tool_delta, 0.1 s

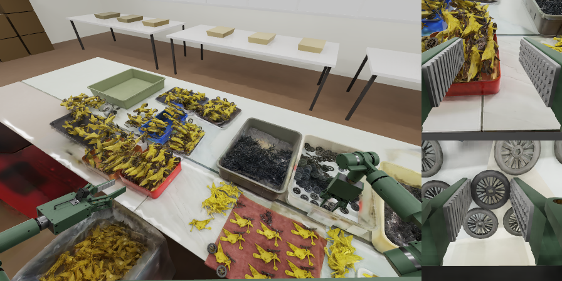R 571 817 431, 0 100 0, 81 0 -58, 37. L -339 585 384, 46 41 78, 86 0 -51, 51. Base. Camera 834, 1 67 74, 100 -1 0

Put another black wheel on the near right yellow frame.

R500501500500500500495 L500500500500500500501 B500500500
